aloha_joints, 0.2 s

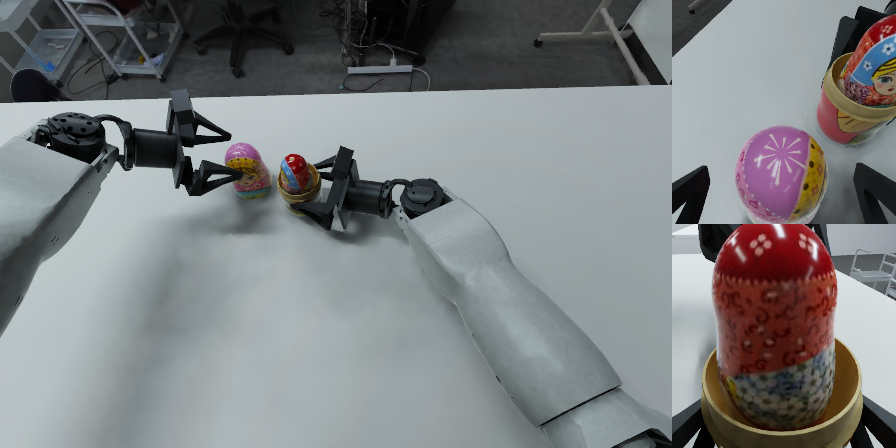R joints -13 -12 28 67 -10 11 52, 576 62 50, 27 95 -14, 96 -27 1, 73. L joints 15 32 -20 -77 7 9 62, 619 187 96, 28 -80 -53, -94 -33 1, 90. Camera 254 -10 559, 44 3 -90, -1 -100 -3
[0.261, 0.560, -0.346, -1.348, 0.125, 0.163, 1.075, 0.99, -0.226, -0.207, 0.486, 1.173, -0.171, 0.197, 0.908, 0.81]

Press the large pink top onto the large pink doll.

[0.269, 0.520, -0.365, -1.285, 0.108, 0.112, 1.056, 0.97, -0.226, -0.207, 0.486, 1.173, -0.171, 0.197, 0.908, 0.36]
